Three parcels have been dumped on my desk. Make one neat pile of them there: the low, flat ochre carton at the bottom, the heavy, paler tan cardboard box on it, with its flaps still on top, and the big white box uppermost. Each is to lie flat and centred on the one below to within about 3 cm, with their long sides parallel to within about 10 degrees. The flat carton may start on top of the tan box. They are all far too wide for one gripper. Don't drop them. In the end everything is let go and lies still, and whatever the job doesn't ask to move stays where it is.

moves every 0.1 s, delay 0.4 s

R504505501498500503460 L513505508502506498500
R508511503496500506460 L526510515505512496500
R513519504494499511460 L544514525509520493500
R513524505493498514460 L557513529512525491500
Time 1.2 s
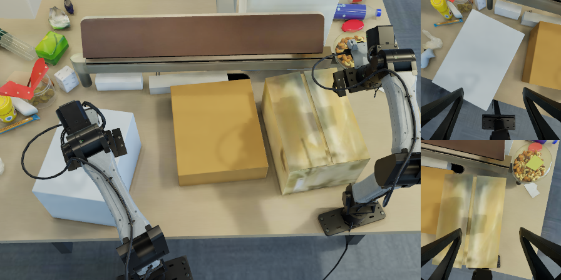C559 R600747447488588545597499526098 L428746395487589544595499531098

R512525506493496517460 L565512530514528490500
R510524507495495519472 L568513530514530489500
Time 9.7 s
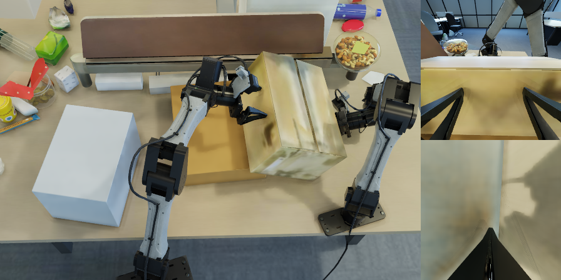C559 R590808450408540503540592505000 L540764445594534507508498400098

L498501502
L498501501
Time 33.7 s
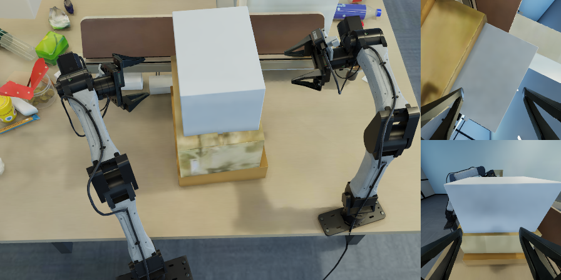C559 R554728447401512490490499599097 L457733444585523547498412547098

L501498499
L501498499
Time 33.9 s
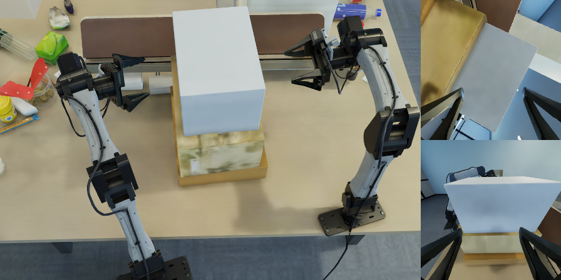C559 R554728447401512490490500600097 L457733444585523547498412547098

L500498499
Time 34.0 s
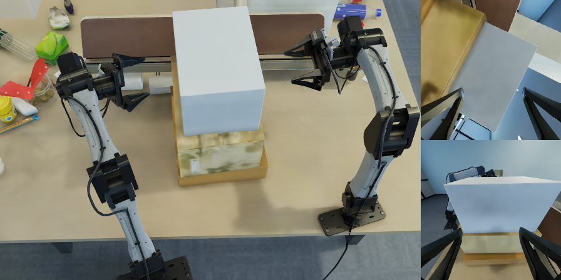C559 R554728447401512490490500600097 L458732444585523547498412547098

done
